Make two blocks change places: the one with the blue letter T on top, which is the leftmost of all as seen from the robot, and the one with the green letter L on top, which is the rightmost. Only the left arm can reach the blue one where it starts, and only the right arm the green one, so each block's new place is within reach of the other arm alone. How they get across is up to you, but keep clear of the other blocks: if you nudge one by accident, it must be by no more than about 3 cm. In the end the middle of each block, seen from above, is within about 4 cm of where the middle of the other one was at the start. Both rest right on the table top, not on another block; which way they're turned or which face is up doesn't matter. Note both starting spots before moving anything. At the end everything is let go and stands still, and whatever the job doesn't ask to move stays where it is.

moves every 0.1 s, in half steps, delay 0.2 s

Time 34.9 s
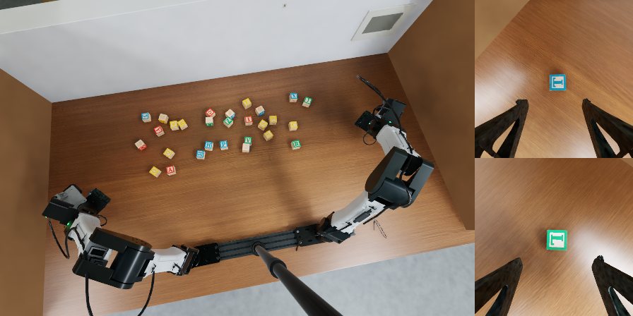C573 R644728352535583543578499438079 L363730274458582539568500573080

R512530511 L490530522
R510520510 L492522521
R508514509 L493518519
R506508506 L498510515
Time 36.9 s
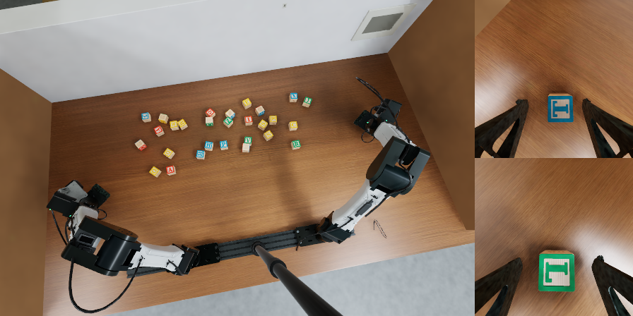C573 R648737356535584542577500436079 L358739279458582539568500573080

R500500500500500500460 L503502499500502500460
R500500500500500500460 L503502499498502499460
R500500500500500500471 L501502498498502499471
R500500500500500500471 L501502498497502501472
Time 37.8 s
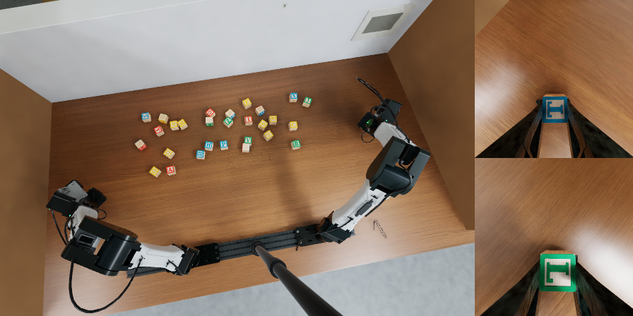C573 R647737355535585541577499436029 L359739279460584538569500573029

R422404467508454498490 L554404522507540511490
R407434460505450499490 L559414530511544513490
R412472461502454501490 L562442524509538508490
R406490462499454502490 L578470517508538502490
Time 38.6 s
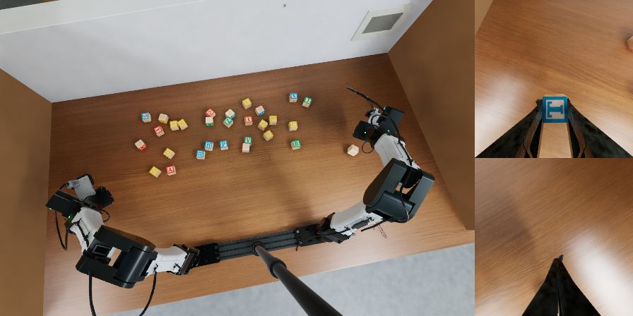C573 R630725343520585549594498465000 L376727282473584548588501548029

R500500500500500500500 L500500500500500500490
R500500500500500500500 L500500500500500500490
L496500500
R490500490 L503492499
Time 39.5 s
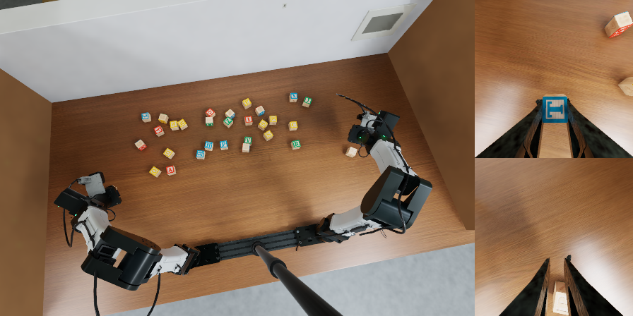C573 R625724342515584552597498475038 L382728283479585549592501539029

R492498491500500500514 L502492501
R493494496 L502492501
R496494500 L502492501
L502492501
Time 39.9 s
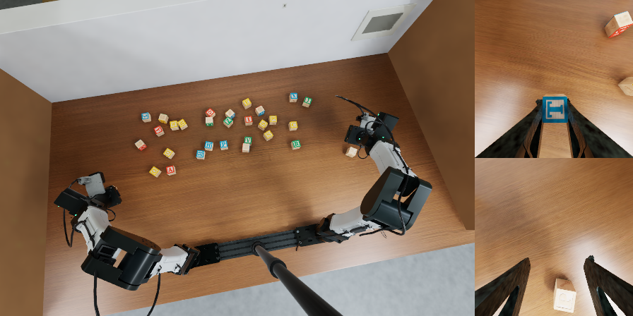C573 R624725340515584552597498475061 L382728283479585549592501539029

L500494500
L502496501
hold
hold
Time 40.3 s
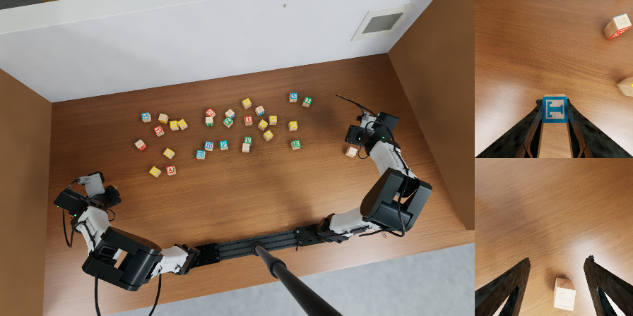C573 R624724340515584552597498474061 L382727283478584549592501539029

hold
R497502477500502500500
R491506456502506501500
R490506434502512501509
R493504429503516502509
R498504427503518502500
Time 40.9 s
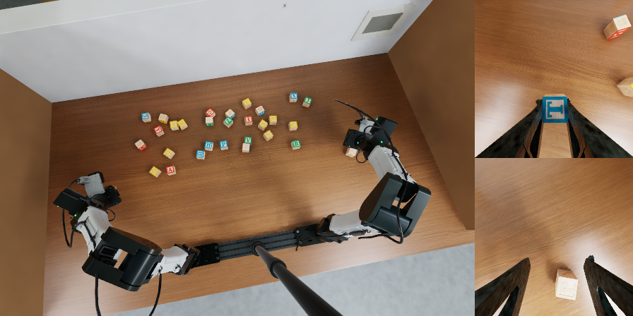C573 R621725333515585551596499473065 L382727283478584549592501539029

R506502450503514499500
R511520474503514499500
R516536488503514499500
R515546486499514502500
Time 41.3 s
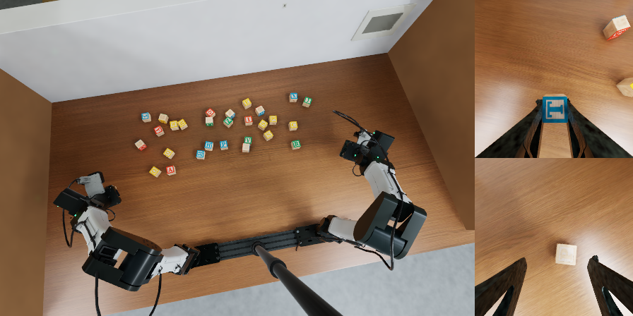C573 R620726324519584552594499467069 L382726283478584550592501539029

R513550485496512502500
R512544486495510504500
R511538493495508504500
R513534501496506502500
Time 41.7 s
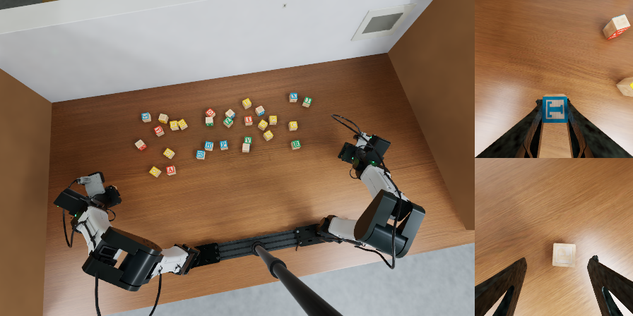C573 R620731323521583552593500462069 L383727283479584549592500539029

R512532503496504502500
R512534503495502501500
R512532503495502501500
R513532505
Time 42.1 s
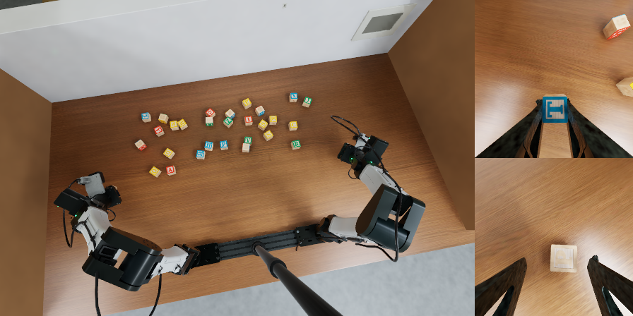C573 R621733324522583552592500461069 L383727283479584549592500539029

R511524504
R512518503
R511512504
R511512504
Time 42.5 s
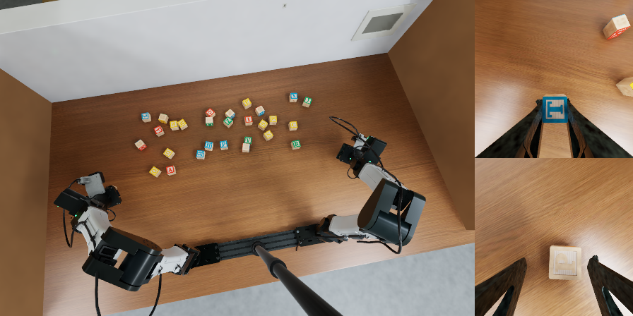C573 R621736324521583551592500461069 L383727283479584549592500539029

R512512503
R511510504
R510506503
R508500507
R507496508
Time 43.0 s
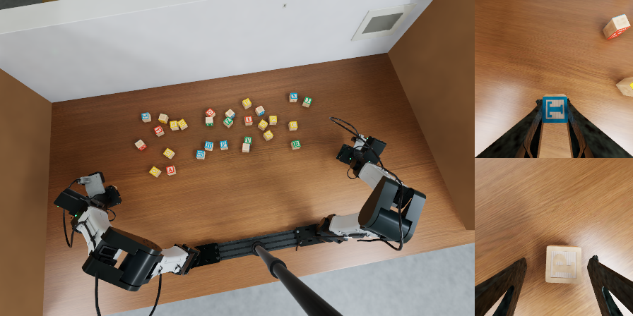C573 R622738323521584549592500460069 L383727283479584549592500539029

R506494506
R504494505
R501498503
R499498502
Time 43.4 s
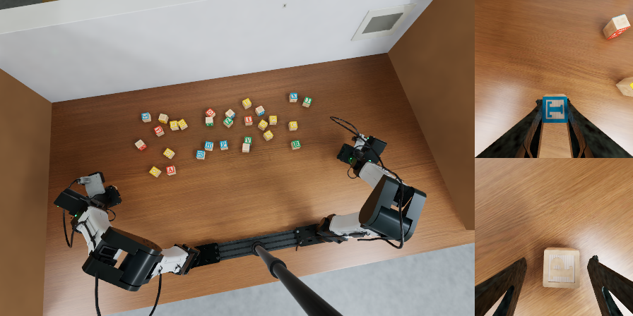C573 R623737324522584550592500460069 L383727283479584549592500539029

hold
hold
R500500500500500500460
R500500500500500500460
R498500499500500500460
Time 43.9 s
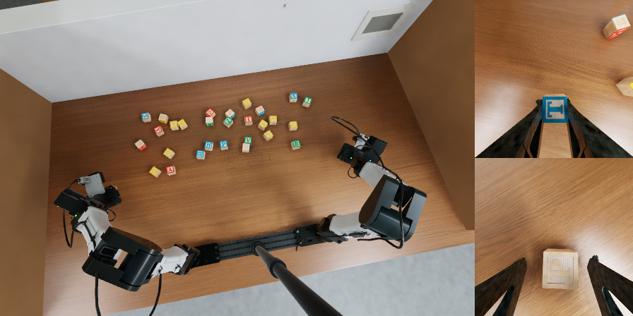C573 R623737324522584550592500460049 L383727283479584549592500539029

R500500500500500500469
R500500500500500500471
R500500500500500500471
R500500500500500500471
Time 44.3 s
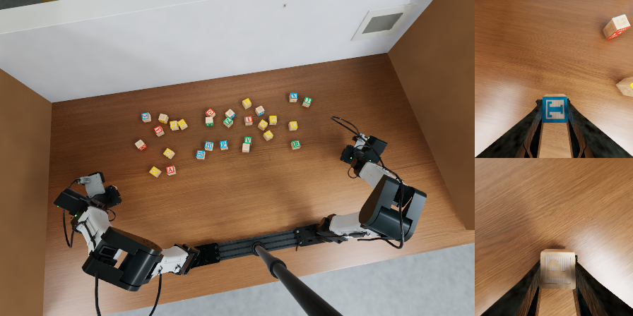C573 R623737324522584550592500460029 L383727283479584549592500539029

R494474499500496500490 L520498502500506500490
R487450495500492500490 L538498506500514500490
R470428492503478499490 L558494508500524500490
R455414497510466499490 L571494513500532500490
R457428503511466497490 L560496512500530500490
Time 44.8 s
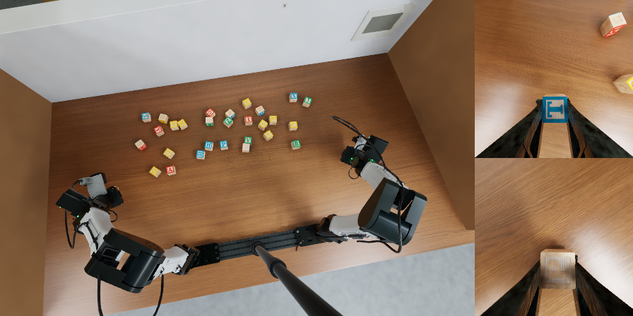C573 R621734321520586546592499462029 L387726283480584550593500536029

R438448499510460499490 L562498513502532501490
R421464493506454501490 L569498512502536501490
R423474493505458503490 L561498510500530500490
R416486486505456503490 L563496511500532500490
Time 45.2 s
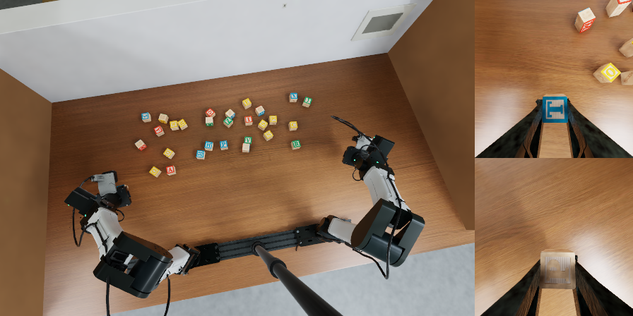C573 R616724320514585551597498477029 L397725285488584553598500522029

R404502474501454505490 L567496511500534500490
R412508472499460506490 L559500509501530498490
R410508471499458506490 L561498510503532499490
R404508470500454504490 L568500510501534498490
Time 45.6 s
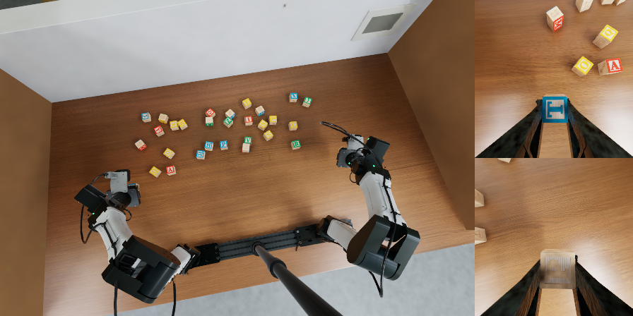C573 R605721318504584555600498496029 L407724287497584554600500507029

R413508471500460504490 L563500511501532498490
R412508468500458507490 L563500511502532501490
R406508462499456506490 L570500511502534501490
R417510464499462506490 L562502508501530498490
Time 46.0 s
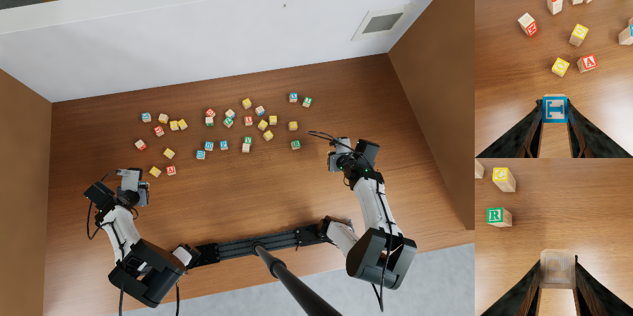C573 R595721316494583555599497514029 L416724288505583555600500492029

R415508463499460506490 L561500510501532498490
R411510458499458506490 L568502510499534497490
R419512460499462506490 L560502507501530498490
R418510457499460506490 L562502508501530498490
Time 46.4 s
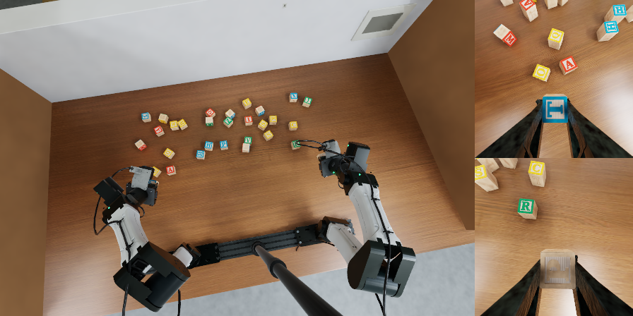C573 R583721312484584553594498533029 L427724290514583553597499476029

R412512452496456507490 L568504510501532498490
R425512454496462507490 L562504508499528497490
R423510453497462505490 L562504508499530497490
R417512447497458505490 L567502509499532497490
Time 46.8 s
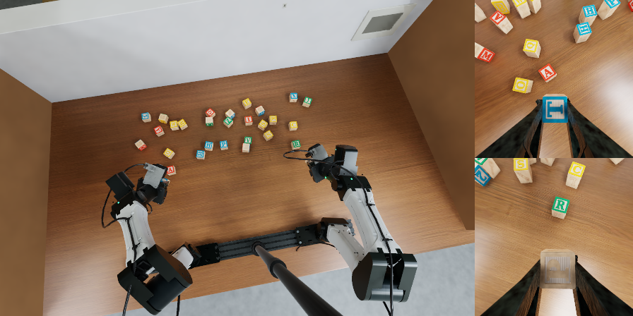C573 R572721308474583549586498550029 L437723292522583551592500461029

R427512451495464504490 L559502506499528497490
R429514447494462506490 L562502508501528498490
R424512444494460506490 L569504508501532498490
R433512448495464504490 L559504506499528497490
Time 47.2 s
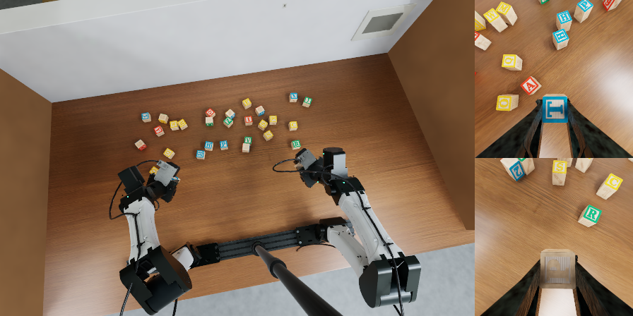C573 R562720304465583544576497565029 L446723294529583548586500448029

R432512442495462504490 L558502508499528497490
R428514437494460503490 L566504510498532499490
R440514444494466503490 L557504510498528499490
R441514443494464503490 L557504512499528497490
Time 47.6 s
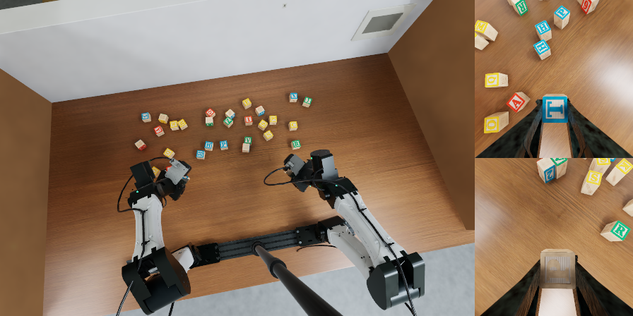C573 R550720298457583536561497579029 L457723295536583543576500435029

R434514439492460502490 L562504517499530497490
R441514445492464502490 L554502518499526497490
R439508446494464503490 L555496525501528498490
R430502446497460505490 L558492531503532499490
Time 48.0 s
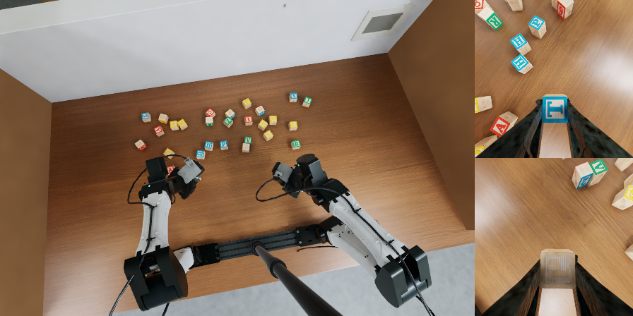C573 R541722291452584526546499589029 L468725295543583536566499425029

R437498452497466505490 L550494529503528499490
R436494451497464505490 L554496527501528498490
R429490447499460506490 L560498528501530498490
R438492455499464506490 L554496527501528498490
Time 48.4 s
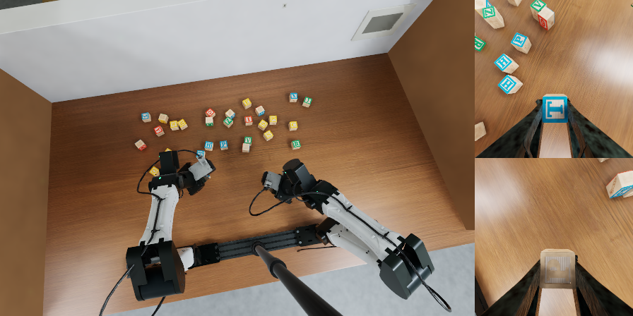C573 R533723285449585517530499595029 L476724297548583530554500416029

R438492451497464505490 L557500526501528498490
R431494444497460505490 L563502527501532498490
R438492451497464505490 L555502525499528497490
R440498447497462505490 L556512523499528497490
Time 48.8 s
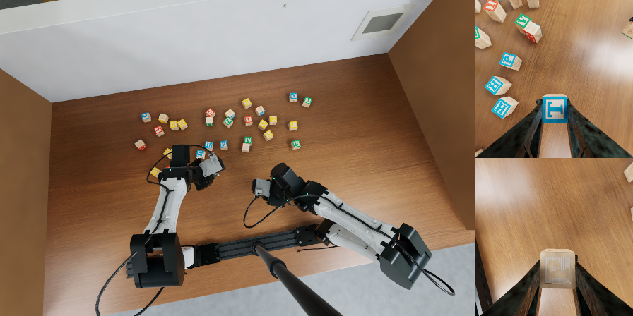C573 R523723278447584507512499599029 L486724300552582523541500409029

R435504441497458505490 L559522525501532498490
R441506445496462507490 L554524522501528498490
R452520451494472506490 L543530522501520498490
R460528458495478504490 L531532522504514498490
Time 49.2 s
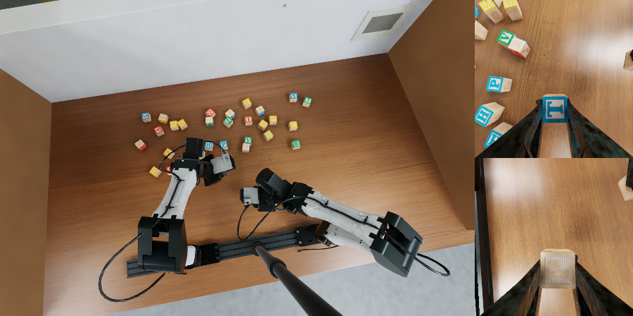C573 R514724272446584498493499600029 L495728301555583514527498404029

R465534457495482501490 L527534520502510497490
R475534460493484500490 L524532514501508498490
R481528466493488500490 L520530509498508499490
R490528469494490499490 L516530505496506500490
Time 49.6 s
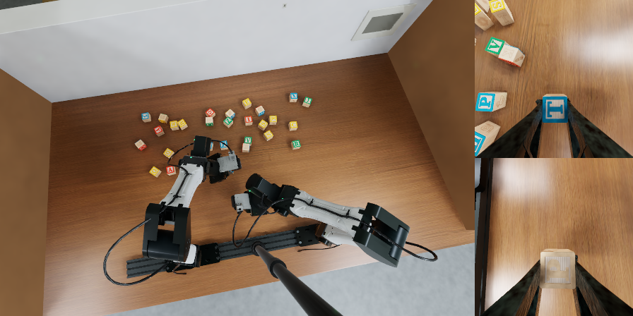C573 R507728269445583494485497599029 L499732304556582514522501403029

R495526472494492499490 L511530502496504500490
R501526475494494499490 L510526503
R505530475492496498490 L507528500
R509532473490496497490 L507532495493502500490
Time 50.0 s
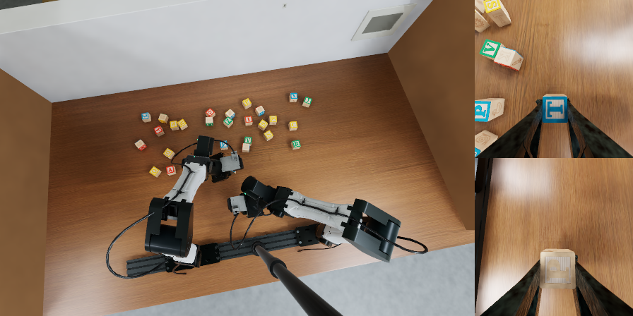C573 R504731268444582493483496598029 L500733305556582514521502402029

R513536470491496495490 L507534492491502499490
R513532470491496495490 L505534491491502499490
R513526470491496495490 L505530491491502499490
R513520473491496495490 L503526490493502500490
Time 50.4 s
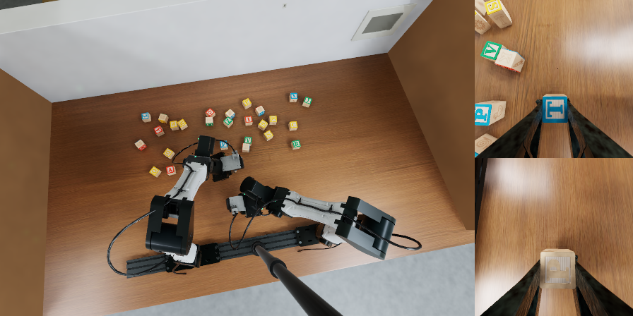C573 R503733268443582493482496598029 L501735306556581514520503402029

R515518474491498495490 L505522491493502500490
R515518474491498495490 L503522490493502500490
R515518474491496495490 L505522491493502500490
R511512481493498496490 L503522490493502500490
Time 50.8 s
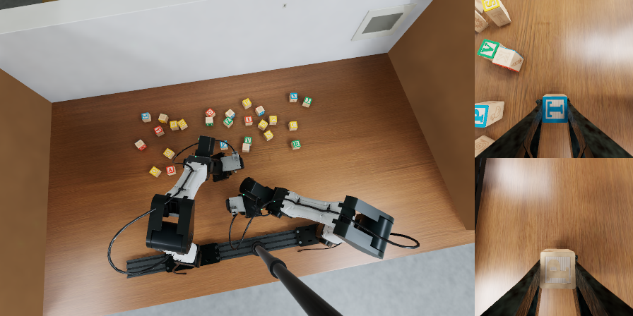C573 R504734267444582493482497598029 L501735306556581514520503402029

R505506487494498499490 L502518492494500499490
R503502490 L502510497
R502502492 L503504499
R500502496
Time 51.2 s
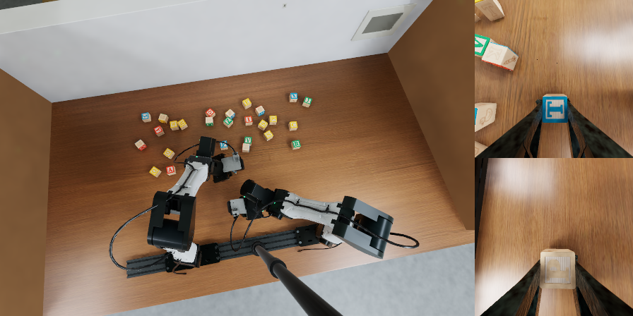C573 R505736265445583490482500598029 L501738305556582512520500402029

hold
hold
hold
hold
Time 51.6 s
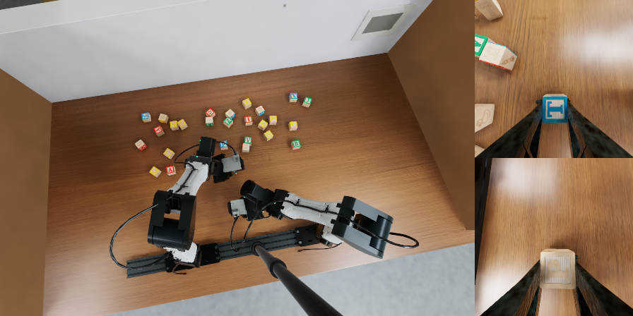C573 R505736264445583489481501598029 L501738305557582511520500402029

R499498502500500500534 L500500500500500500534
R500498500500500500534 L500500500500500500534
R499498502502500501526 L500500500499500502527
hold
hold
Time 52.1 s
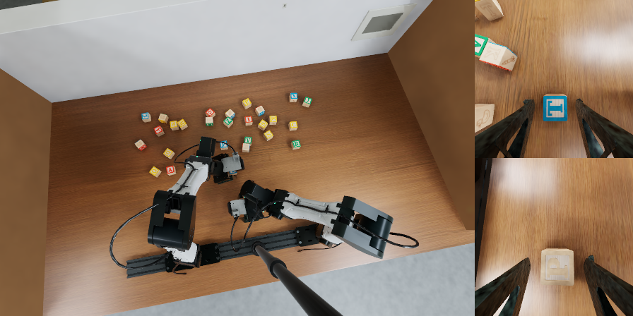C573 R505736264445583489481501598061 L501738305557582511520500402061

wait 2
R518484506 L480484498
R534470508 L464468495
R558442520 L442442492506502501500
R570422536503500506500 L422412499515502497500
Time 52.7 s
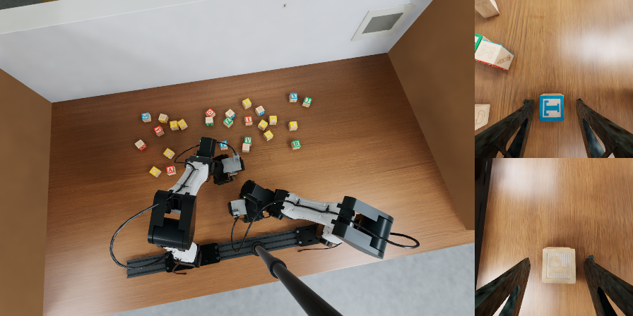C573 R508736263447584488481502598061 L500739301556583506520493402061

R552430558505498507500 L438408487523504497500
R527446573506494510500 L458422473525508496500
R507456580507492511500 L478442455520508498500
R490468585507490511500 L489470431513506498500
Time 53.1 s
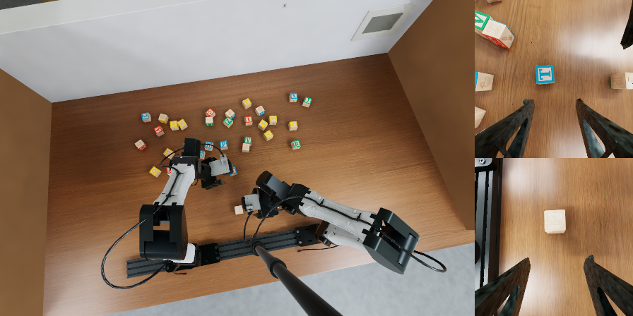C573 R519727270449585488485504599061 L489729297556583509522495403061

R482480587507490508500 L500486424510506499500
R479488587505490507500 L506492422508504498500
R480490590505492507500 L511494421506504497500
R479490592505494507500 L513494417506502497500
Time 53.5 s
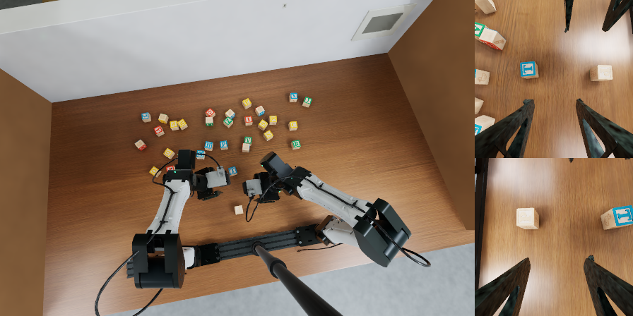C573 R518726284447584488483503599061 L488727284556582509521497402061

R479490592505494507500 L516496421505502499500
R474492582504496505500 L524496431
R469492570504496505500 L528500444
R470492556504496505500 L527502453
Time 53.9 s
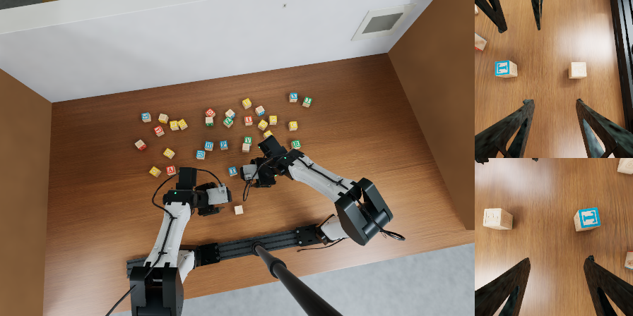C573 R515726297447584488482502598061 L491726271556582511518500402061

R474492549 L520504465
R480492542 L514502476502494501500
R482492531 L511502488502494501500
R483492522 L513502498502494501500
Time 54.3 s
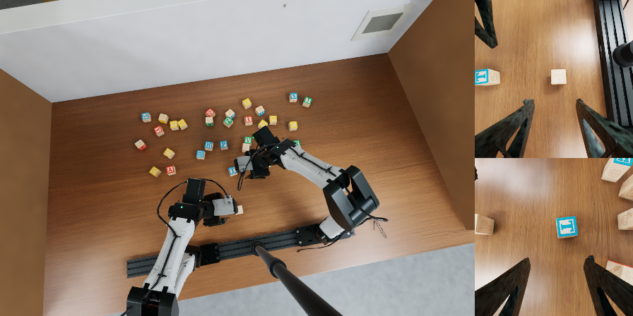C573 R510727303447584488480501598061 L496727264558581509517499401061

R482492515 L512504503502494504500
R479492513 L511504502502494504500
R477492512 L510504503502494504500
R471492511 L510504503502494504500
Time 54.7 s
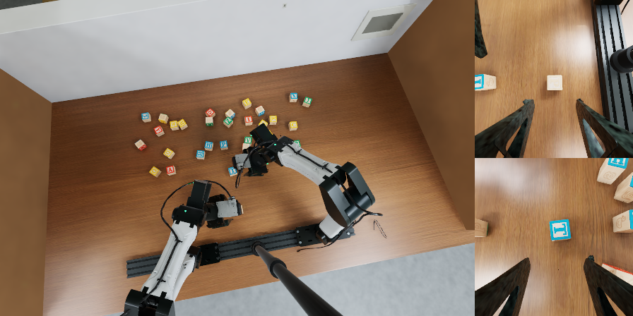C573 R509727305447584488480501598061 L499727263558581509518499402061

R475492511 L505504503
R481490512 L499504502
R488490514 L495504501
R489490512 L494504503
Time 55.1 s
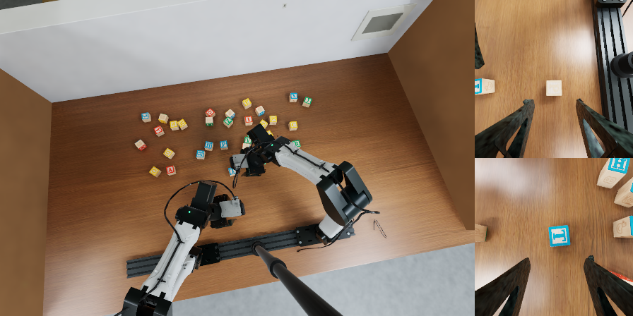C573 R507728304446583488480502598061 L501727264557581510519498402061

R489492512 L495504501
R489492512 L495502501
R492494509 L496500502
R497496505 L498498503
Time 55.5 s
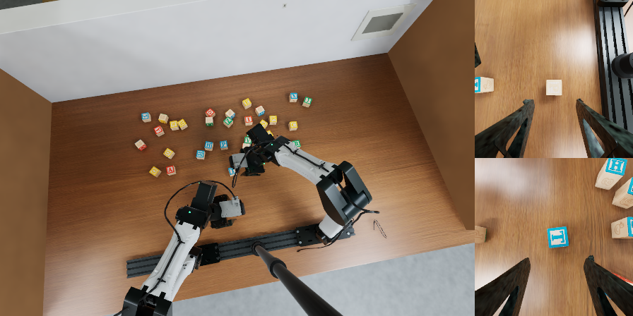C573 R506727305446583488480501598061 L501728263556582510520498402061

hold
hold
hold
hold
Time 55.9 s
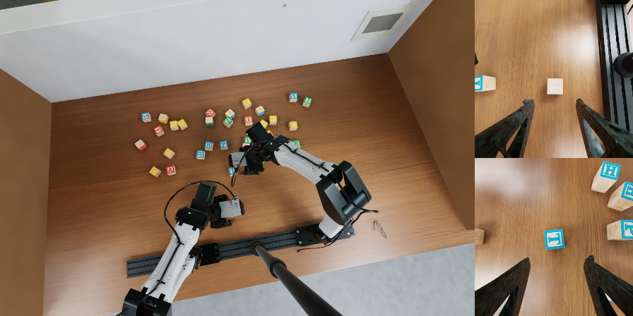C573 R505726306445583489481500598061 L500727264556582511520500402061

R492514498500494500500 L505514503501502498500
R481526496500486500500 L513528505
R477536491500482500500 L518540501496504500500
R476534489499482502500 L516542496492502502500
R478524490501484503500 L514536496492500502500
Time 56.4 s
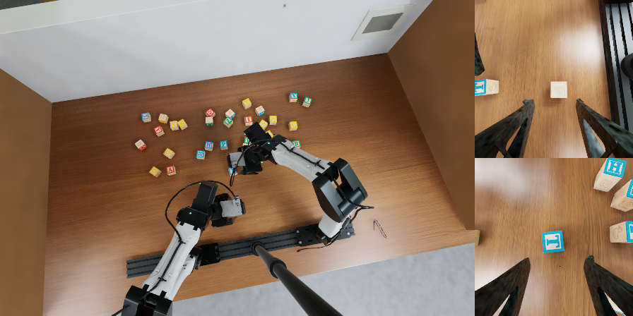C573 R503730306447584486477502597061 L503730266557581513518503402061

R480518491501486505500 L511530497494500503500
R483512493501488505500 L507526495494498503500
R486512492501490503500 L507522495495498501500
R488512493501492503500 L506522497495498501500
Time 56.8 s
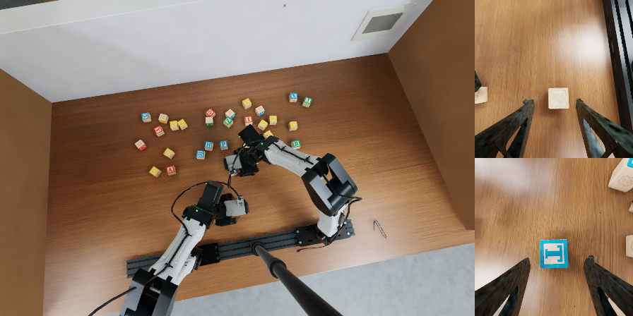C573 R501735305448583483472502596061 L505735266557581512517502402061

R488512493501494503500 L506522497495498501500
R489512491 L505522496494498503500
R491510492 L503518495494498503500
R495506493 L501512498
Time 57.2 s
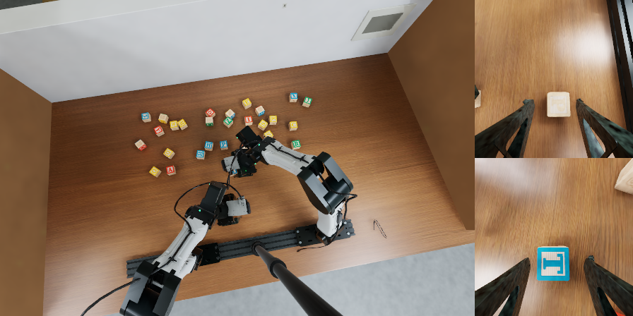C573 R499737305447583483470501595061 L507737266557581512518502402061

R499504495 L499508497
R500502496 L499506497
R500500496 L499506497
R500500496 L498506499
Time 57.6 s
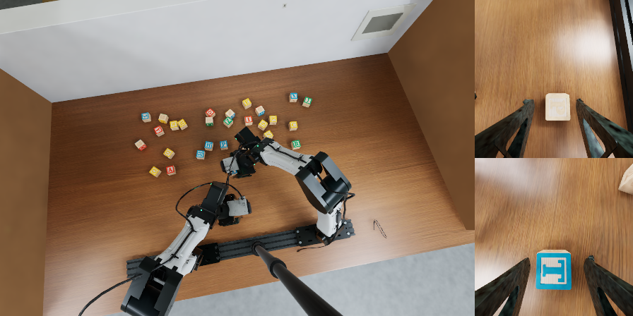C573 R498737304447583482469501595061 L507738266557582511518501402061

R500502496 L498504499
R500502496
R500502496
R502502497
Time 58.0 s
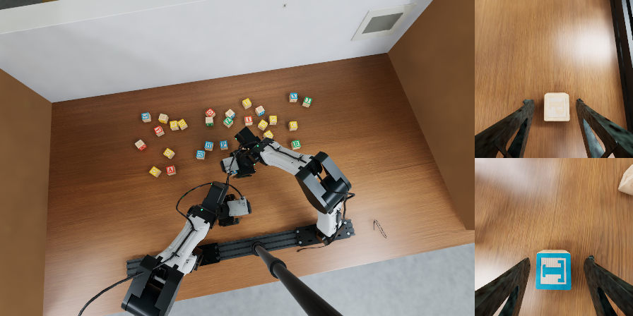C573 R498737304447583482469501595061 L507739265556582510518500402061

R502502497
R502502497
R502502497
R504502498
R504502498500500500460 L502500501500502500460
R504502498500500500460 L502500501500502500460
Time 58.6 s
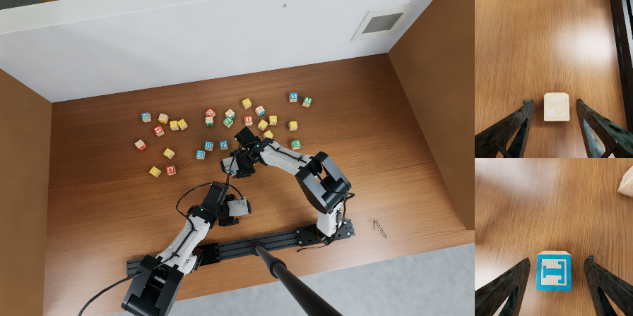C573 R498737304447583482469501595061 L507739265556582510518500402061

R504502498500500500460 L502498501501500498460
R504502498498500499471 L501498503501500498472
R504502498498500499471 L502498501501502498472
R503502499498500499471 L502498501501502498472
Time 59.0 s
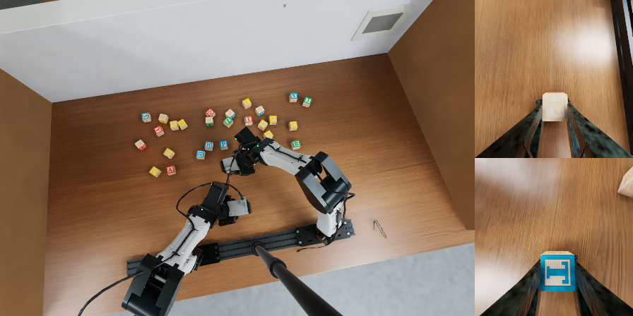C573 R498737304447583482469500595029 L507739265556582510518499402029

R509476501498504499490 L497472501501498498490
R515450502498508499490 L492448502501494498490
R541422512502522501490 L468418519506480497490
R561394526507536504490 L450400543512466495490
R579406539507544504490 L437420549512462495490
